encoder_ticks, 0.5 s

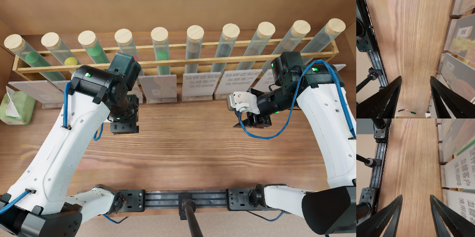R joints 2 87 76 -82 -34 -93, 247 -154 216, -4 56 -83, 100 5 -2, 53. L joints -21 86 82 -86 1 -112, 235 163 219, 0 -2 -100, 100 4 0, 54. Camera 62 27 786, 31 -1 -95, -2 -100 0
2066,3040,2916,1115,1664,990,53,1813,3024,2985,1067,2058,777,54

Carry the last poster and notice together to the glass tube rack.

done
